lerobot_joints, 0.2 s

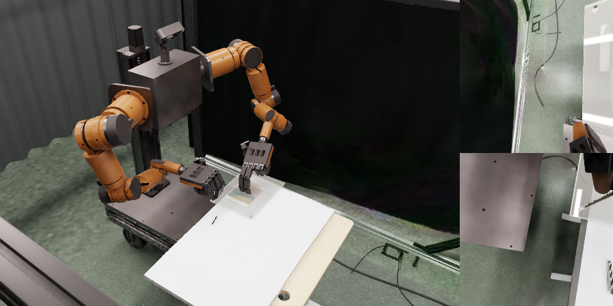R joints 108 -102 -1 62 -70 -104 -68, 284 -119 69, 14 26 -96, -87 50 1, 34, tips -96 -78 145, -94 -112 149, -68 -127 146, -37 -90 42, -19 -109 34. L joints -96 -77 -83 99 -63 -59 -112, 339 156 32, -9 41 -91, 72 -61 -35, 151, tips -95 46 167, -183 203 102, -160 227 99, -37 91 43, -18 109 35. Camera 1210 -1358 1351, -46 68 -56, 83 56 0
{"right_j1.pos": 107.9, "right_j2.pos": -101.9, "right_j3.pos": -0.6, "right_j4.pos": 62.0, "right_j5.pos": -70.0, "right_j6.pos": -104.0, "right_j7.pos": -67.7, "right_grip.pos": 23, "right_thumb_x.pos": -96.0, "right_thumb_y.pos": -77.7, "right_thumb_z.pos": 145.2, "right_index_x.pos": -93.7, "right_index_y.pos": -111.8, "right_index_z.pos": 149.0, "right_middle_x.pos": -68.3, "right_middle_y.pos": -126.8, "right_middle_z.pos": 146.2, "right_ring_x.pos": -37.3, "right_ring_y.pos": -90.3, "right_ring_z.pos": 42.3, "right_little_x.pos": -19.4, "right_little_y.pos": -109.4, "right_little_z.pos": 34.1, "left_j1.pos": -95.6, "left_j2.pos": -77.4, "left_j3.pos": -83.3, "left_j4.pos": 98.6, "left_j5.pos": -62.9, "left_j6.pos": -58.8, "left_j7.pos": -112.1, "left_grip.pos": 100, "left_thumb_x.pos": -94.7, "left_thumb_y.pos": 45.9, "left_thumb_z.pos": 167.0, "left_index_x.pos": -183.5, "left_index_y.pos": 203.2, "left_index_z.pos": 102.4, "left_middle_x.pos": -160.0, "left_middle_y.pos": 227.4, "left_middle_z.pos": 98.8, "left_ring_x.pos": -36.9, "left_ring_y.pos": 90.6, "left_ring_z.pos": 43.1, "left_little_x.pos": -18.4, "left_little_y.pos": 109.1, "left_little_z.pos": 35.3}

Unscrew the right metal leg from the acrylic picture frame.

{"right_j1.pos": 108.4, "right_j2.pos": -101.6, "right_j3.pos": -2.0, "right_j4.pos": 61.1, "right_j5.pos": -68.8, "right_j6.pos": -104.4, "right_j7.pos": -66.4, "right_grip.pos": 22, "right_thumb_x.pos": -96.5, "right_thumb_y.pos": -77.6, "right_thumb_z.pos": 145.3, "right_index_x.pos": -93.5, "right_index_y.pos": -111.6, "right_index_z.pos": 149.0, "right_middle_x.pos": -68.2, "right_middle_y.pos": -126.6, "right_middle_z.pos": 146.2, "right_ring_x.pos": -37.2, "right_ring_y.pos": -90.3, "right_ring_z.pos": 42.7, "right_little_x.pos": -19.4, "right_little_y.pos": -109.6, "right_little_z.pos": 34.4, "left_j1.pos": -95.6, "left_j2.pos": -77.4, "left_j3.pos": -83.3, "left_j4.pos": 98.6, "left_j5.pos": -62.9, "left_j6.pos": -58.8, "left_j7.pos": -112.1, "left_grip.pos": 100, "left_thumb_x.pos": -94.1, "left_thumb_y.pos": 46.0, "left_thumb_z.pos": 166.9, "left_index_x.pos": -183.7, "left_index_y.pos": 203.5, "left_index_z.pos": 102.7, "left_middle_x.pos": -160.2, "left_middle_y.pos": 227.7, "left_middle_z.pos": 98.8, "left_ring_x.pos": -37.0, "left_ring_y.pos": 90.7, "left_ring_z.pos": 43.1, "left_little_x.pos": -18.4, "left_little_y.pos": 109.1, "left_little_z.pos": 35.2}
